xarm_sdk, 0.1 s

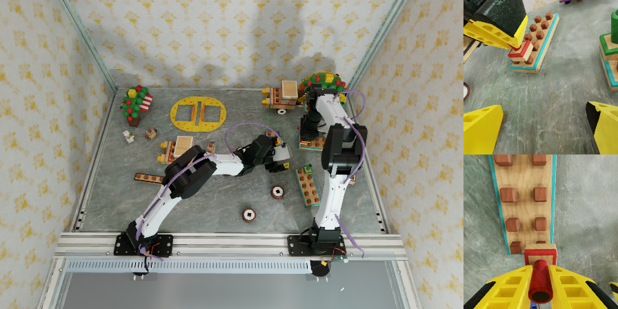R 420 -310 69, -1 -1 -100, -99 13 1, 15. L 353 -216 48, 40 -80 -45, -89 -24 -38, 82. Camera -165 3 954, 49 -1 -87, 0 -100 1
right.set_servo_cartesian([420.0, -310.0, 69.0, 179.3, -0.6, -97.5])
right.set_gripper_position(141)
left.set_servo_cartesian([353.4, -216.1, 48.0, -139.9, -54.2, -109.3])
left.set_gripper_position(748)

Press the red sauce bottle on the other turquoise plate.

right.set_servo_cartesian([419.1, -309.6, 64.5, 179.2, -0.6, -97.4])
right.set_gripper_position(0)
left.set_gripper_position(753)
